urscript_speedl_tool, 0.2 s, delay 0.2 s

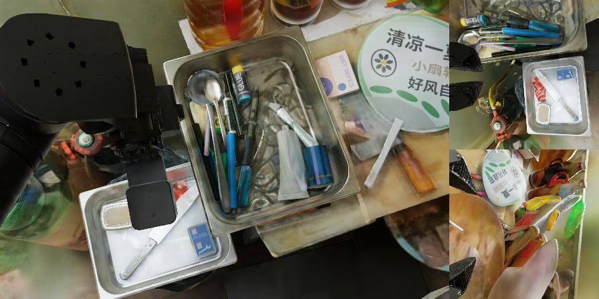R 682 479 273, -50 58 65, 80 2 60, 92. L -95 612 209, -2 98 18, -98 2 -18, 12. Camera 757, 1 96 28, 100 -1 0

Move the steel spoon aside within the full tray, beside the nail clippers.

speedl(in_tool([0.000, 0.000, 0.000, 0.00, 0.00, 0.00]), a=5) # right
rq_move(0) # right
speedl(in_tool([-0.026, -0.145, 0.074, -0.07, -0.07, -0.29]), a=5) # left
rq_move(221) # left
